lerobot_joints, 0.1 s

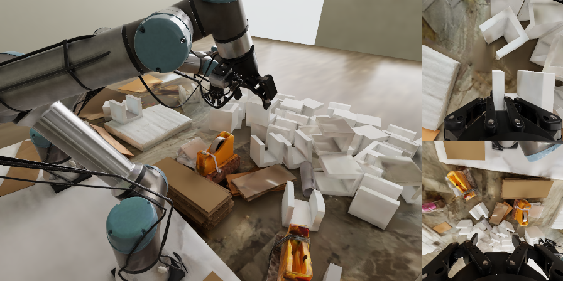R joints 45 -127 111 -95 -71 -42, 373 -364 485, 48 -1 -88, -1 100 -2, 87. L joints 65 -48 62 -101 -91 132, 734 109 186, -5 0 -100, 39 -92 -2, 21. Camera -148 -710 754, 61 59 -54, 70 -72 0
{"right_j1.pos": 45.3, "right_j2.pos": -127.1, "right_j3.pos": 110.7, "right_j4.pos": -95.5, "right_j5.pos": -70.8, "right_j6.pos": -41.8, "right_grip.pos": 100, "left_j1.pos": 65.3, "left_j2.pos": -48.3, "left_j3.pos": 62.4, "left_j4.pos": -101.1, "left_j5.pos": -91.0, "left_j6.pos": 132.1, "left_grip.pos": 24}

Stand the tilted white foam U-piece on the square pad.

{"right_j1.pos": 45.3, "right_j2.pos": -127.1, "right_j3.pos": 110.7, "right_j4.pos": -95.5, "right_j5.pos": -70.8, "right_j6.pos": -41.8, "right_grip.pos": 100, "left_j1.pos": 65.3, "left_j2.pos": -48.4, "left_j3.pos": 62.3, "left_j4.pos": -100.7, "left_j5.pos": -90.8, "left_j6.pos": 131.7, "left_grip.pos": 0}
